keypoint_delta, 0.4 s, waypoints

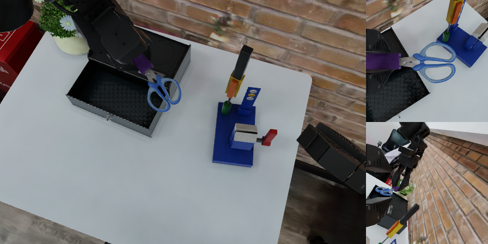R 177 389 139, -63 21 75, 62 71 33, 45. L -92 544 364, 27 95 16, -78 32 -53, 28. Camera 771, 0 93 38, 100 0 0

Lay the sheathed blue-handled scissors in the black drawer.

R498501499496499497501505500 L439577531477499483424526465
